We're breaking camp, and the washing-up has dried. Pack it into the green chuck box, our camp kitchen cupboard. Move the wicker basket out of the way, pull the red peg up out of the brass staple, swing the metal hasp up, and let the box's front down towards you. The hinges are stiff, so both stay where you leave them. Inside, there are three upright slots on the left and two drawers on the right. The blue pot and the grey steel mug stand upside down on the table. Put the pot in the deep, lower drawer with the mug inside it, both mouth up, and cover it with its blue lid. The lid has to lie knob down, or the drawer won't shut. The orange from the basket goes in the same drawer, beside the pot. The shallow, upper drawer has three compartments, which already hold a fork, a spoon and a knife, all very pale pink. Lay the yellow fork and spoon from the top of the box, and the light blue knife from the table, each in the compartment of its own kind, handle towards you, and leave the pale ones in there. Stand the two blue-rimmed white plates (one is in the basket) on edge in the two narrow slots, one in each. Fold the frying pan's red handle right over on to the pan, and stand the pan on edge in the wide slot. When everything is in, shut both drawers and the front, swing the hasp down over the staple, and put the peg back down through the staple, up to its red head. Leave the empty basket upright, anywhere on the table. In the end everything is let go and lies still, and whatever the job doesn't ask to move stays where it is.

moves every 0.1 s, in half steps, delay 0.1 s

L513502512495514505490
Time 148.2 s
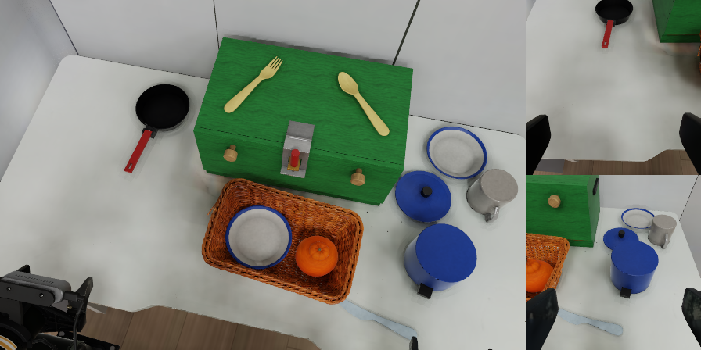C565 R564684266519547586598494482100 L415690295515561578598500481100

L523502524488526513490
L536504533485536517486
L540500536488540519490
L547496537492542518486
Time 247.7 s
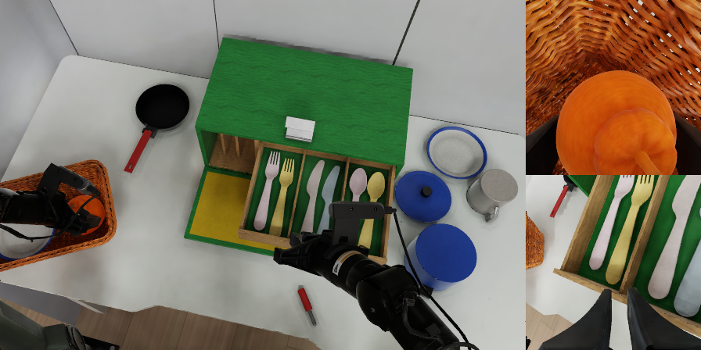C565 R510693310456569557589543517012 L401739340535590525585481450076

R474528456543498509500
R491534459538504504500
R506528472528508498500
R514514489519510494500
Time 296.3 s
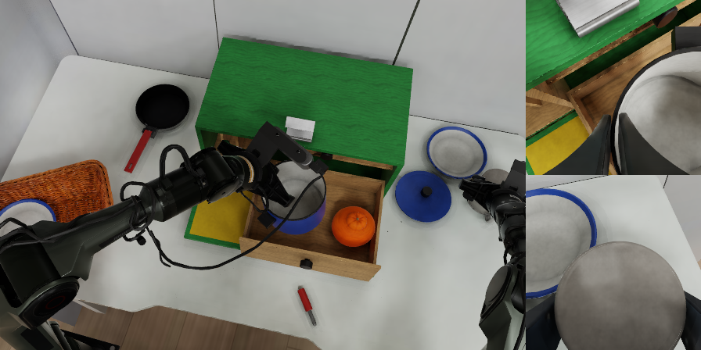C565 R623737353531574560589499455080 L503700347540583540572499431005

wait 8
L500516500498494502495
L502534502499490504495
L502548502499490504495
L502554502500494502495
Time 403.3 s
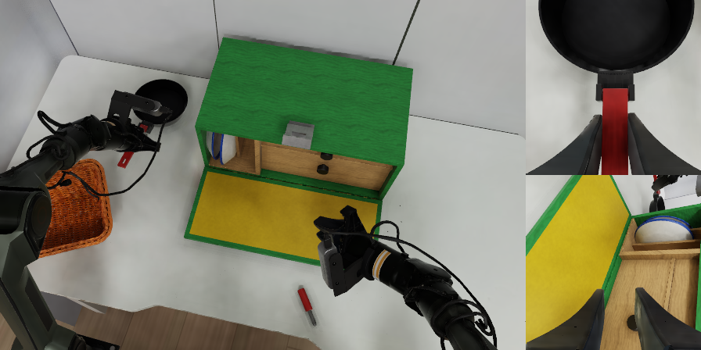C565 R525710320436549560479414547024 L428731384519587546594498466018

R508510498517480484500 L506414480495504507490
R507506503519480484500 L511420463492506510490
R505506503519480482500 L515424454488506511490
R506504507519480482500 L511428447488506513490
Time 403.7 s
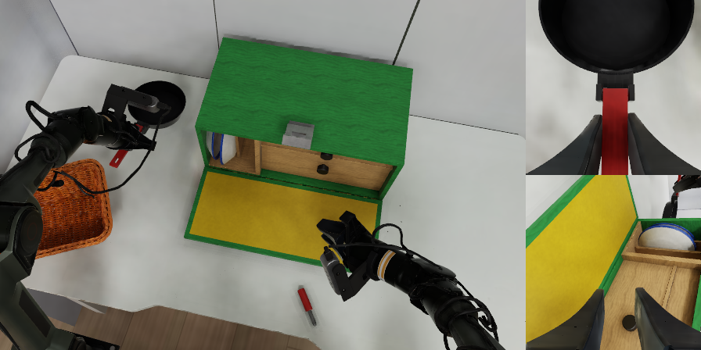C565 R527712320435550558466413536024 L428722378516591538593499464018

R506504509519480482500 L508430441489504515490
R506504509521478481500 L505432436488504519490
R508506509521478481500 L504438430490502519490
R508508509521478481500 L505444425490502519490
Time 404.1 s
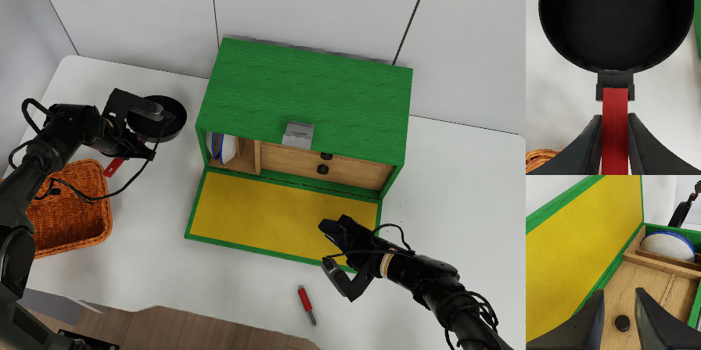C565 R529714321435551556454415524024 L429714366509596528592503460018

R510508508521480481500 L503448426492502518490
R510508508521480481500 L506456421492506518490
R508510509521478481500 L508462421493508516490
R508510507521478481500 L510468420493510516490
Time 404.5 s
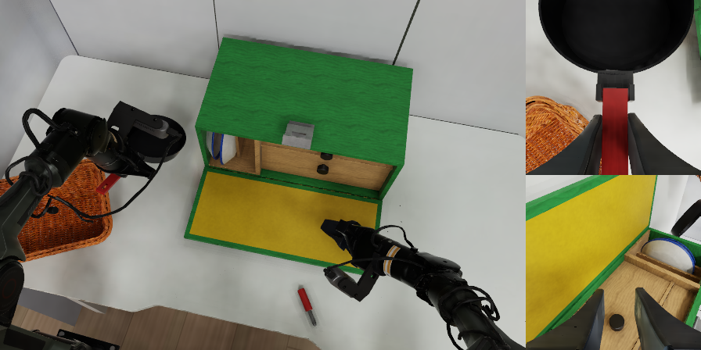C565 R531715322435552555443418510024 L430708352501598520590508457018

R505512503521476481500 L514474421492516512490
R502516502520476479500 L518480421494520509490
R500514500519478482500 L518484429495520507490
R495520497521474481500 L527488433495530503490
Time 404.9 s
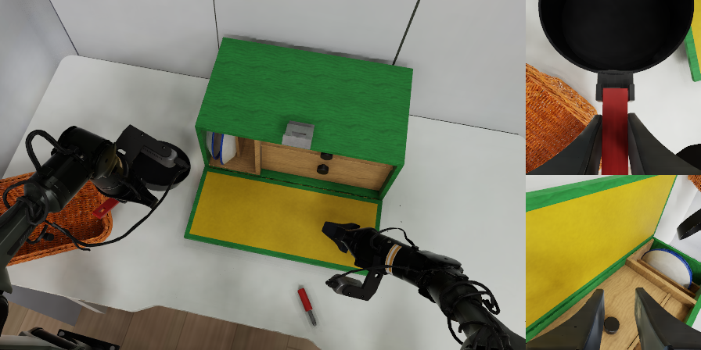C565 R532718323434554553435425495024 L433707338497599514585510448018

R492524493522470479500 L535492433494536501490
R494518493517476484500 L528490457496528501490
R495508495511486492500 L544492464498530498490
R495502497504492497500 L559490467499536494490
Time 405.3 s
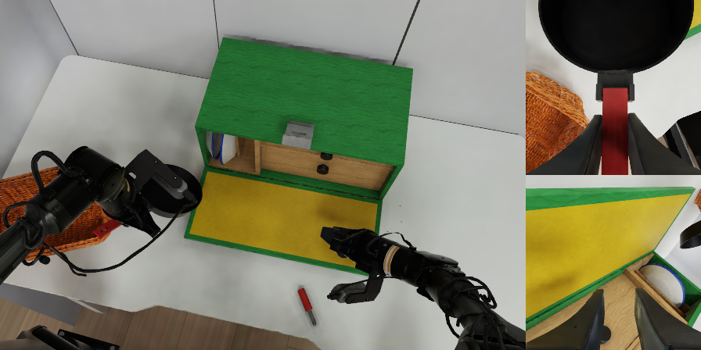C565 R531721323434555550429433480024 L437707328497599510575509434018

R495502497 L577490467501540494490
R495502497 L588490473505540493490
R496500499 L578490484507532494490
L582492491509528494490
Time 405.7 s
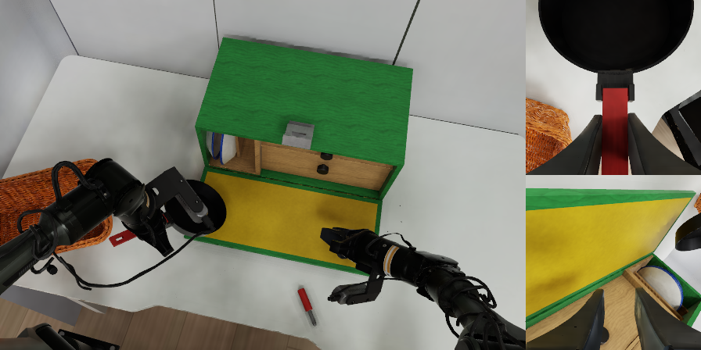C565 R531721322433556550428434478024 L448708322500600508559507420018

L589490496511526494490
L596490498515526493490
L598490500517524492490
L598490502519522492490
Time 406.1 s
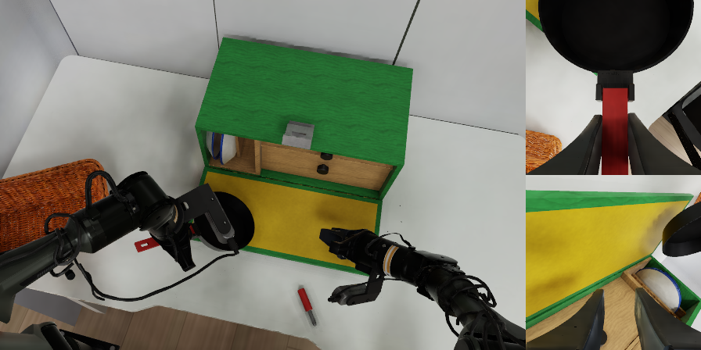C565 R531721322433556549429434477024 L461709318503599510546507411018

L597490502519520492490
L575488507517514492490
L565488507514512491490
L559486506512510491490
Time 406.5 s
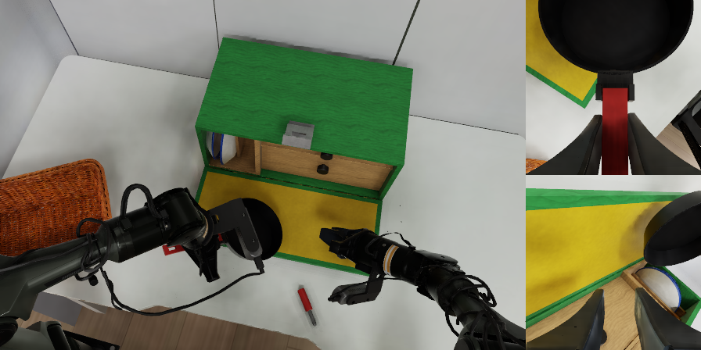C565 R531721322433555549429434477024 L473710316505599515535512407018

L558486504512510491490
L554484505512508491490
L546484507511506492490
L540484508511504492490
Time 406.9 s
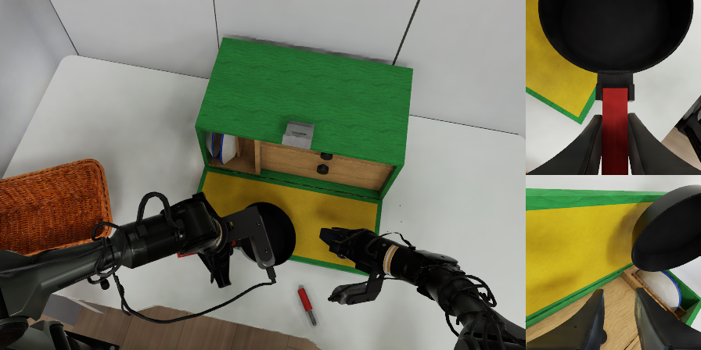C565 R531721322433555549429433477024 L479711315507598518530515406018

L539482508510504490490
L539482508508504490490
L539482508508504490490
L539482508509504492490
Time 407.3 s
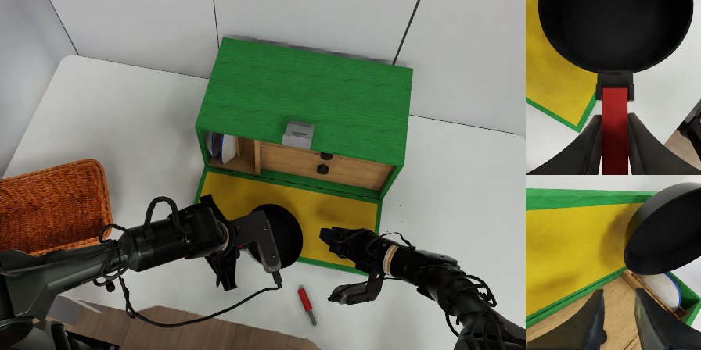C565 R531721322433555549429433477024 L482712314508598519528516405018

L533482509509502492490
L527480511509500492490
L523480512507500492490
L521480512507500492490
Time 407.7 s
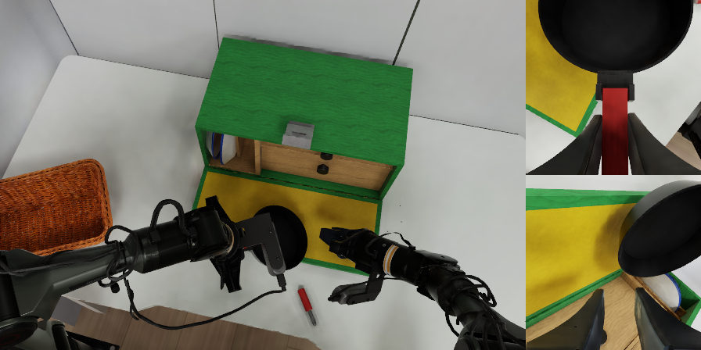C565 R531721322433555549429433477024 L483712314509598520527517405018

L521480512507500492490
L521480512507500492490
L518484508505500493490
L511490506
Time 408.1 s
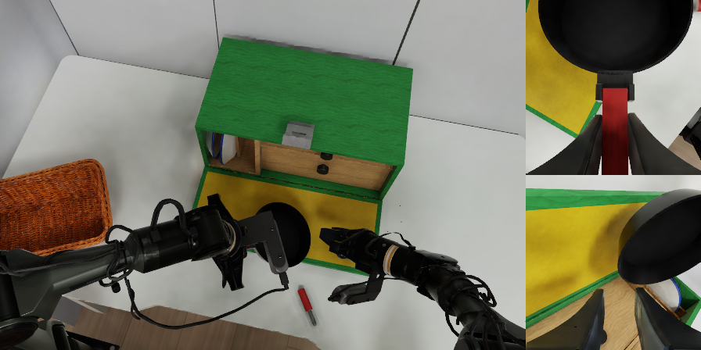C565 R531721322433555549429433477024 L485711315511597521527518405018

L505494503
hold
hold
hold
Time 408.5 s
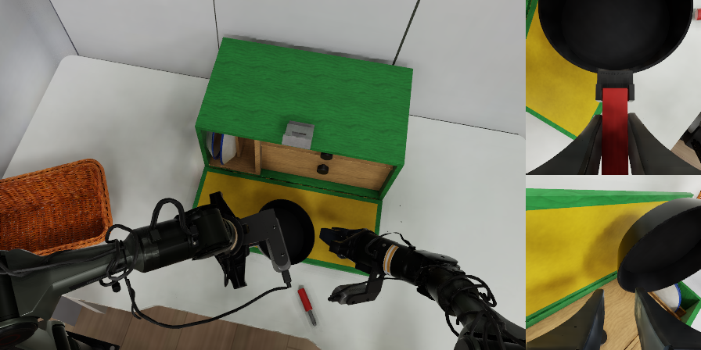C565 R531721322433555549429433477024 L486710315512597522527518405018

hold
R487512507
R477520515498500502500
R479520515
R483518518
R485516517
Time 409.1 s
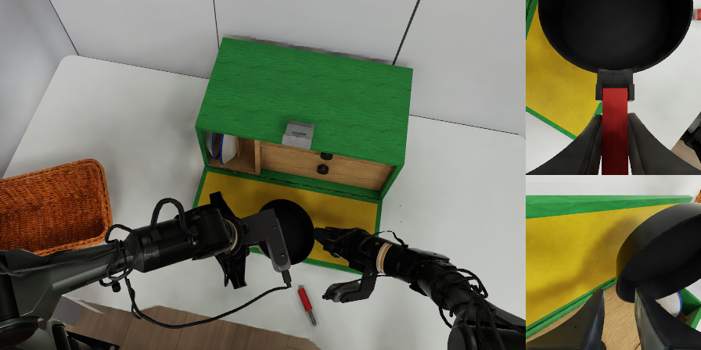C565 R528724324431555547430432478024 L486710315512597522527518405018

R485516517502504500500
R491512514
R493510514
R493510514
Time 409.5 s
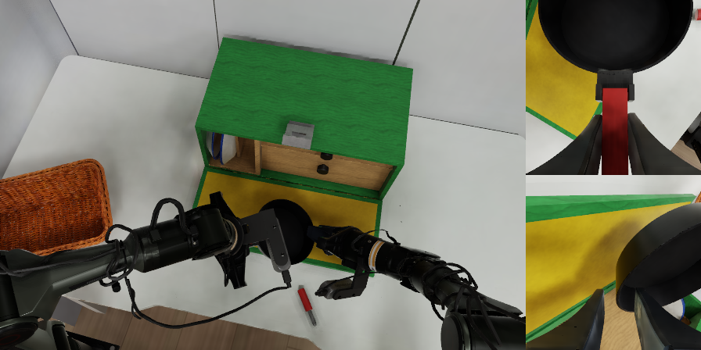C565 R525726325431554548431431478024 L486710315512597522527518405018

R493510514
R490512512
R492510512
R496506509
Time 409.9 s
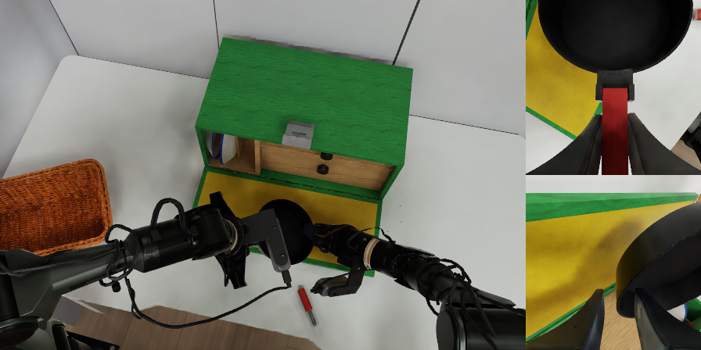C565 R523727327431554548431431478024 L486710315512597522527518405018

R501504506
R503502504
R503504504
R503502504
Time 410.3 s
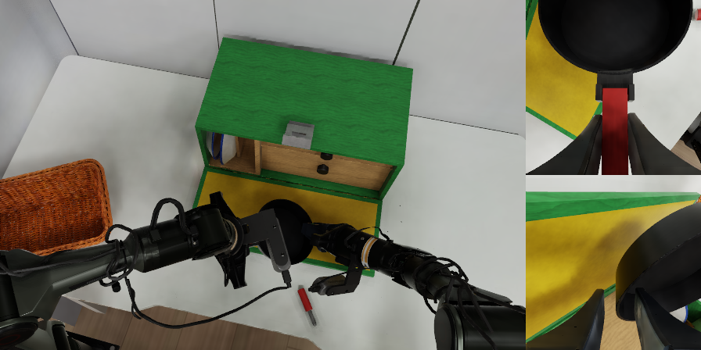C565 R523728327431554548431431478024 L486710315512597522527518405018

R503502504
R502502502502500498477
R500500500502500500477
R500500500500500500490
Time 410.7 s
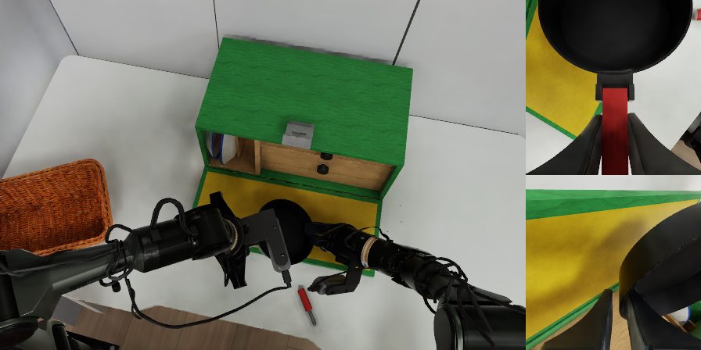C565 R523728328432555549430432478007 L486710315512597522527518405018

hold
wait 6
L498502498500500500516
L498502498500500500516
L498502498500500500513
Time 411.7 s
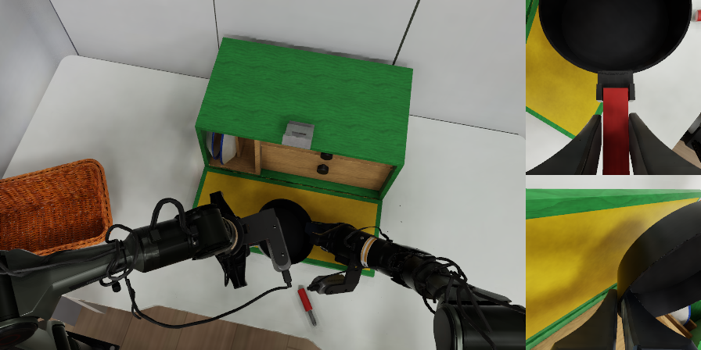C565 R523728328432555549430432478003 L486709315513597522527518406025

R496496501 L500504498
R496492501 L490484492500500500500
R496492501 L483462485501502496500
R496494501 L467452478502504489500
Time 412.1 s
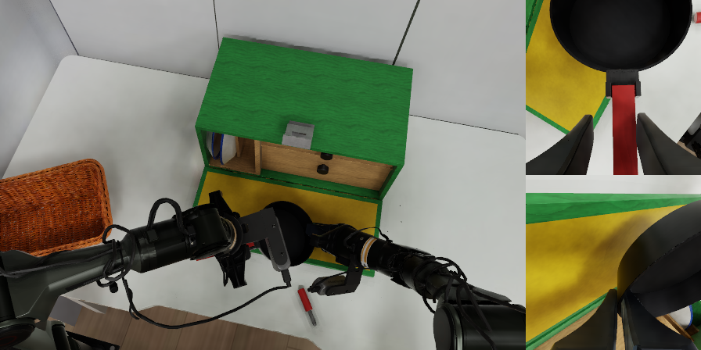C565 R523729328433556548429433478003 L486707315514596523528519406032

R496494501 L453454471503506485500
R496494501 L442466467504506481500
R498494500 L438474468505506474500
R498496502 L441474472506506470500
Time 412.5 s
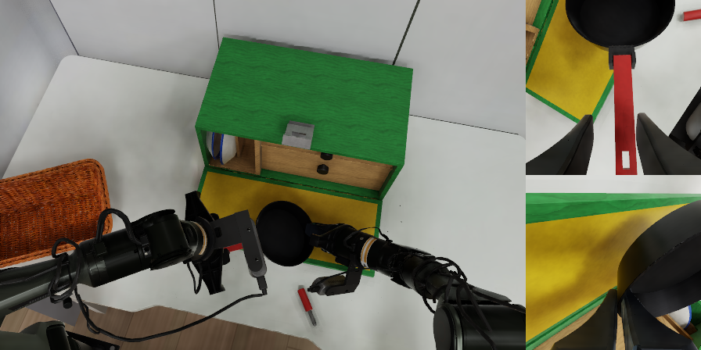C565 R523729327432555548429433478003 L478698311524593526527519406032

L443474473506508470500
L465484481504506479500
L470496484502506481500
L468502484502504481500
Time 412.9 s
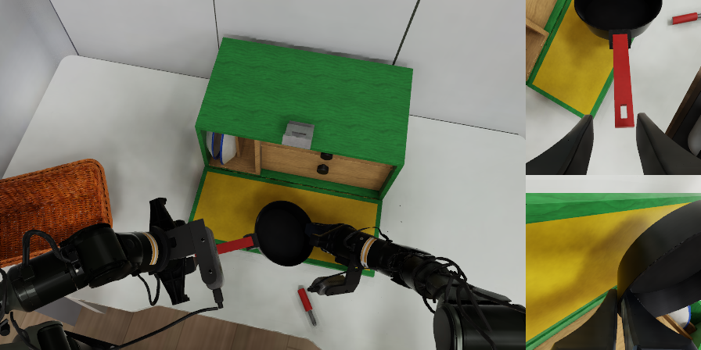C565 R523729327432555548430432478003 L469694308539588529526519405032

L477506488503504485500
L484516493503504487485
L489524498501504487485
L491526498501502487491
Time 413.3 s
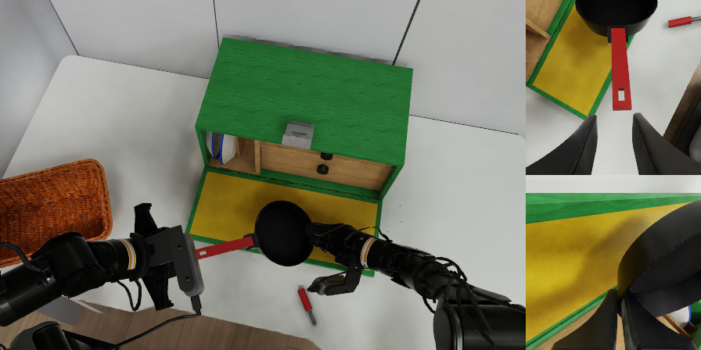C565 R523729327432555548430432478003 L465694306547583530526519405023

L494526499500502490488
L496522501500500492489
L496520501500500492495
L496520501501500494500
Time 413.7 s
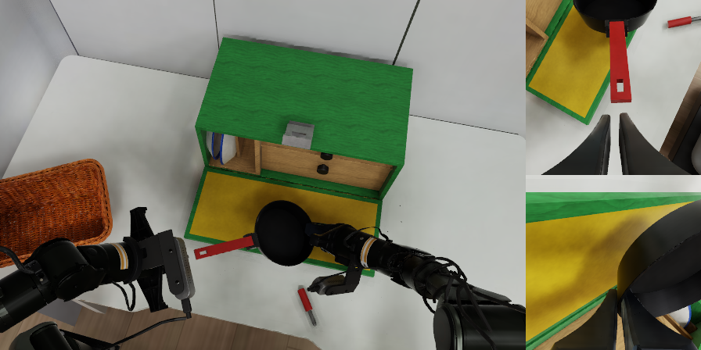C565 R523729328432555548430432478003 L463698306551581530525519405006

L496520501501500494500
L498520500
L500514500
L500508500
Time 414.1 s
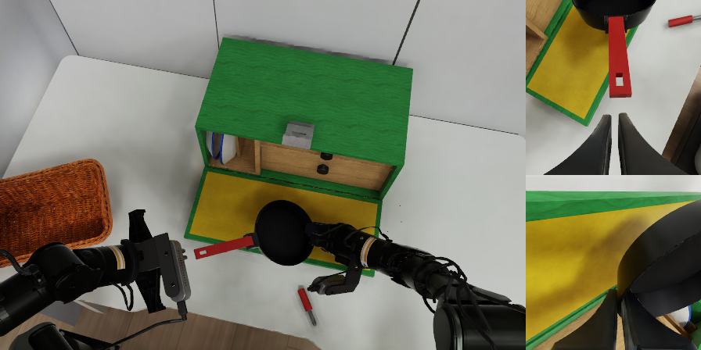C565 R523728328432555548430432478003 L463700306553579530525520405005

L500506500
L500506500
L500506500
L500506500
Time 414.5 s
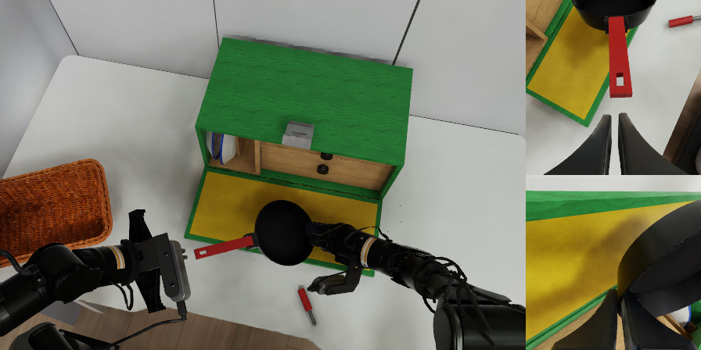C565 R523728328432555548430432478003 L463700307554579531525520405005

L502506498
L502504500
hold
hold
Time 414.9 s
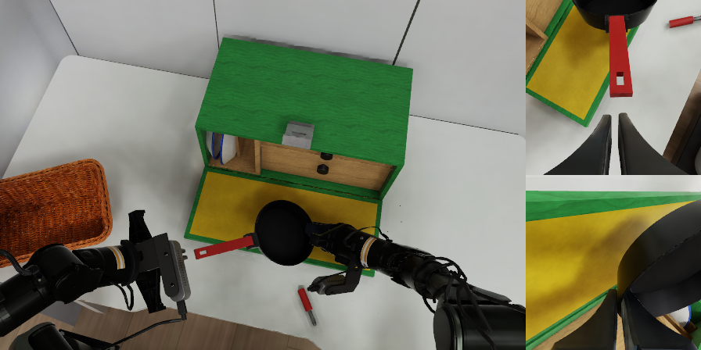C565 R523728328432555548430432478003 L463701307554578531526519405005

hold
L506514499499498496500
L512526498501494496500
L519536504501494496500
L527540511
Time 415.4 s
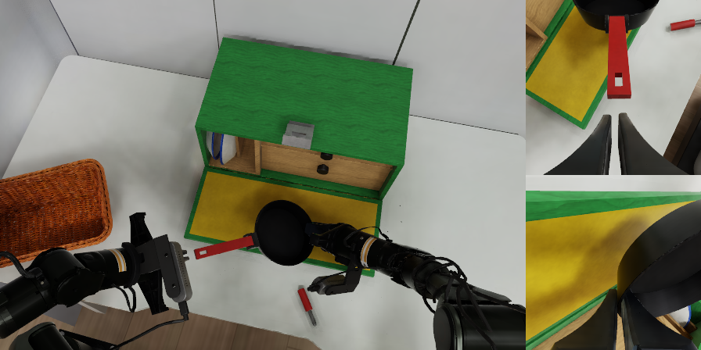C565 R523728328432555548430432478003 L464703306555577532529519406005

L528538517
L530534516
L531516510
L529494504
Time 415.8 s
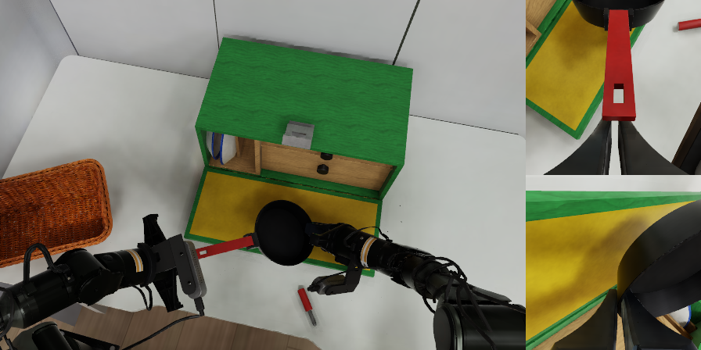C565 R523728328432555548430432478003 L468710309554577532530518406005

L526468499500504502500
L527446501501502504500
L526440499
L526440497499500506500
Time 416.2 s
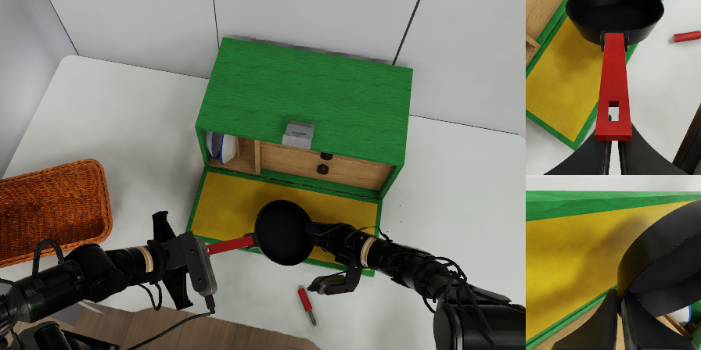C565 R523728328432555549430432478003 L472705309555578532530517406005

L529444500500500508500
L533446501500500508500
L536452505500500508500
L540454506502500508500
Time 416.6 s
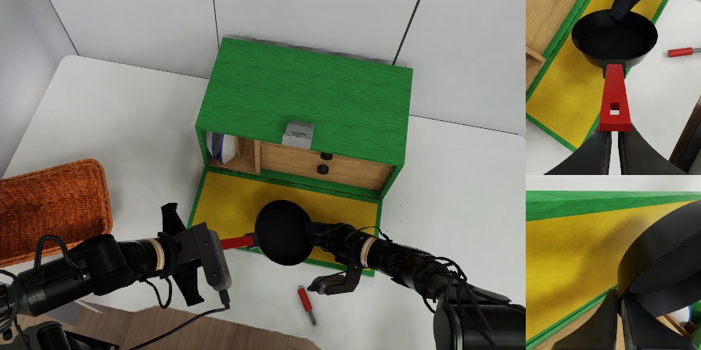C565 R523728328432555549430432478003 L478696309552579531530517406005

L545462509502500510500
L550466512502500510500
L552474516500500508500
L555480517500498508500
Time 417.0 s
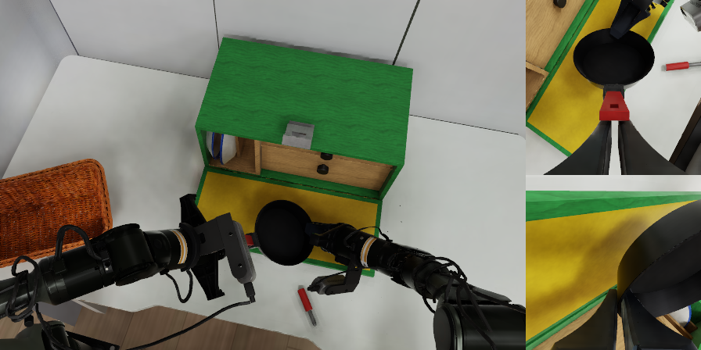C565 R523728328432555549430432478003 L487690310549582530530517406005

L555488517502500508500
L555494519502500508500
L554502521502500508500
L554508523502500508500
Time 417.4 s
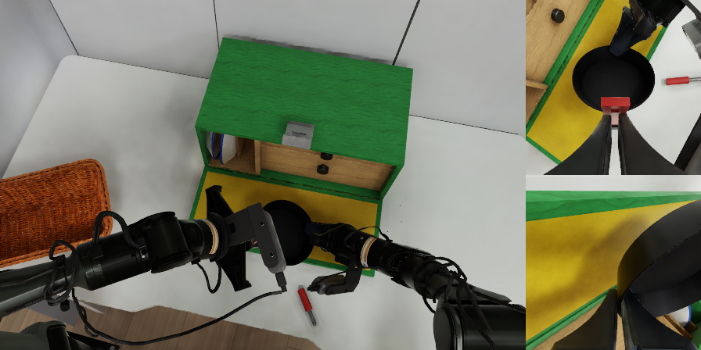C565 R523728328432555549430432478003 L495690313546584530530517406005

L550514522502500508500
L548520523502500508500
L543526522502498508500
L539532522502498508500
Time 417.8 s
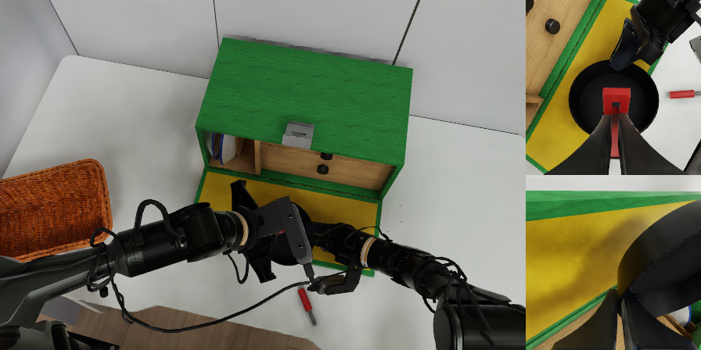C565 R523728328432555549430432478003 L504694316543585529530517406005

L533536522502500508500
L531538522502500508500
L525542523503500505500
L520544526503500505500
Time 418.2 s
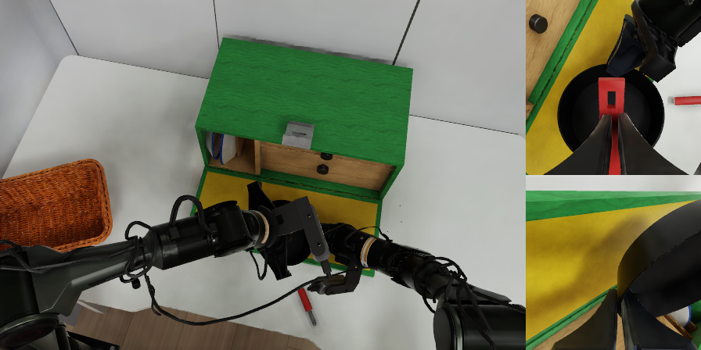C565 R523728328432555549430432478003 L509704319537589527529517406005

L512542526
L505538522503498504500
L500526518
L495526515503500505500
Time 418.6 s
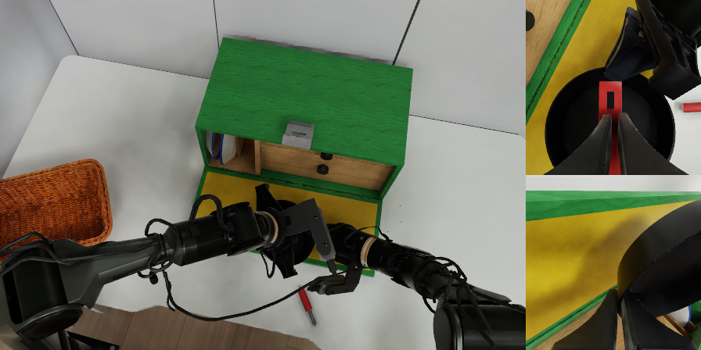C565 R523728328432555549430432478003 L511710321536589527530517406005

L492524512
L490522510503500505500
L492516510
L492514510
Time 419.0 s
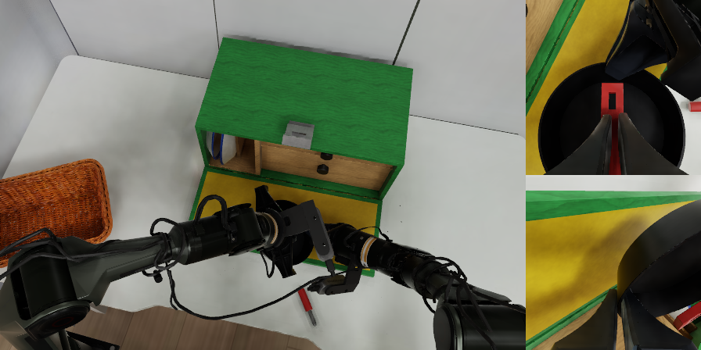C565 R523728328432555549430432478003 L510714322534590527530517406005

L492514510503500504500
L490516510
L490516510
L491510508
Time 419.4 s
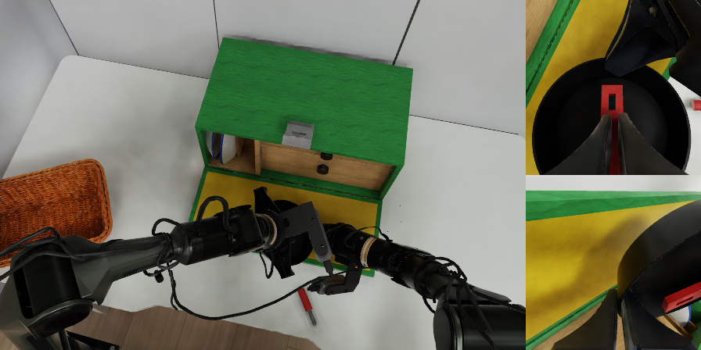C565 R523728328432555549430432478003 L510716322534590527530517406005

L493506508
L493504506
L493504506
L493504506
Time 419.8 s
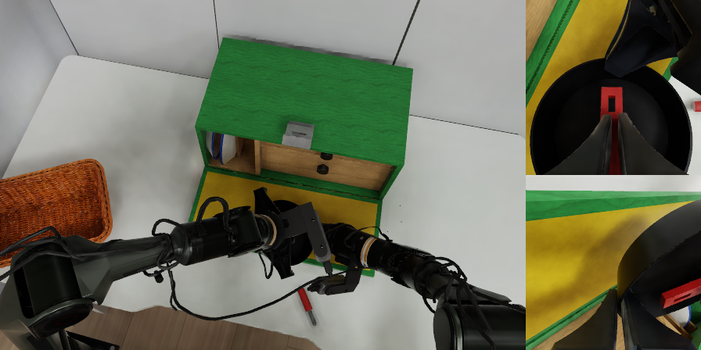C565 R523728328432555549430432478003 L510717322534590528529518406005

L491504506
L493504506
L493504504
L495504503
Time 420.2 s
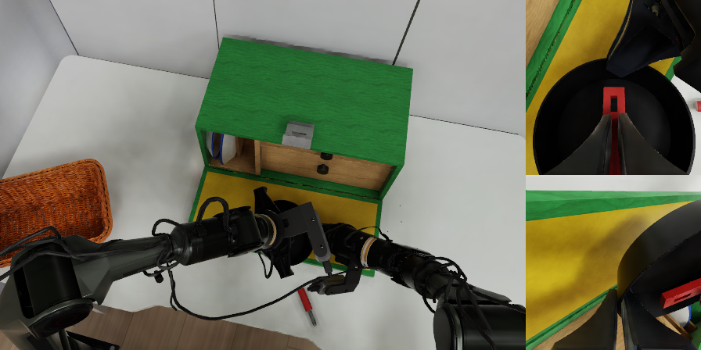C565 R523728328432555549430432478003 L510717323534590528529519406005

L494504501
L494504501
L494504501
L494504501
L496504501
L496504501
L496504499
L496504499
L496504499
L498502498
L498502500
L484476491498498502500
L470452484
L461432478
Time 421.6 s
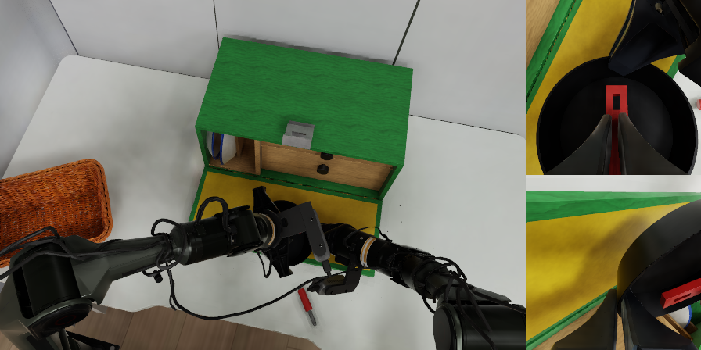C565 R523729328432555548430432478003 L508716323533590529529519406005

L454422487500498498500
L455418499503496493500
L464426503502496491500
L460438513504494489500
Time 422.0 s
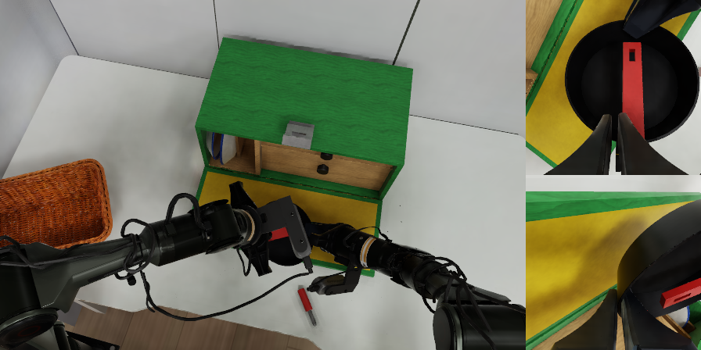C565 R523728328432555548430432478003 L497708322527592529532520407005

L454446522504492489500
L447450528504490489500
R492498500495506505498 L443450528506490491500
R482494500488510513498 L440452525506490491500
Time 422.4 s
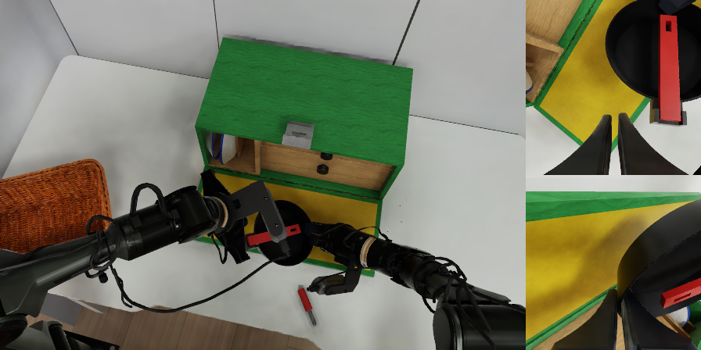C565 R523728328432555548430432478003 L486703326524592532539521410005

R475492499484516520498 L437454523506488491500
R481494498487510515498 L466462515506494489500
R479494496487510515498 L466464511506494489500
R474496493485512517498 L457464509506492489500
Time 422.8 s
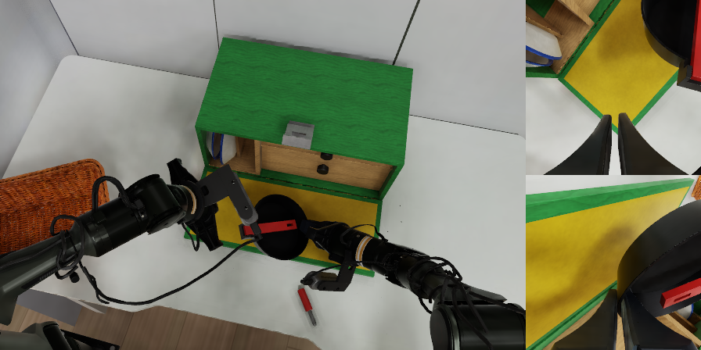C565 R520727328431552550435425488003 L474700330521591535546522414005

R468494494482514520498 L441460512508488488500
R466494493478516523498 L434464508507486484500
R466494493477516525498 L433470502508484482500
R470496492478514523498 L444474497508486482500
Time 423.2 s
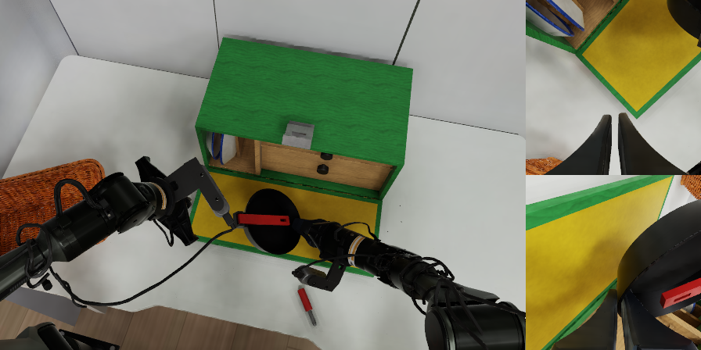C565 R516726328430549551442419499003 L460698332519591537555521419005

R467496491477516525498 L466484495511486473500
R463498491474518530498 L484492493513484463500
R459500490470520533498 L524504489514486452500
R458500493468522533498 L557508490515490446500
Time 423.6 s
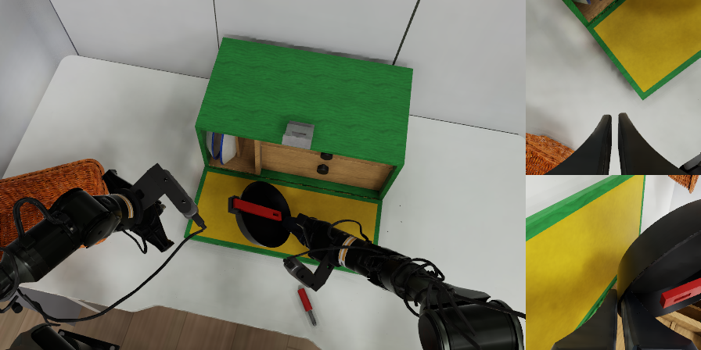C565 R510724328428545553455412514003 L450701329523589540566516426005

R458502493466522534498 L584506491514492442500
R460502494466522534498 L594502490514492440500
R462504494468522533498 L576494494517486443510
R462504494468520533498 L551492501518482447510
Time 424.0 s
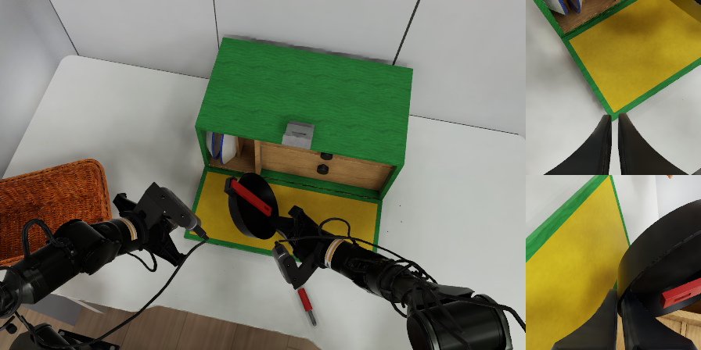C565 R503723328427541555475409534003 L458708325541580544572501431007

R462508494468520533498 L518490519521476453506
R462510494468520533498 L495484536528472459500
R462512494468520533498 L493484555531468463500
R462512496468520533498 L496486570532466469500
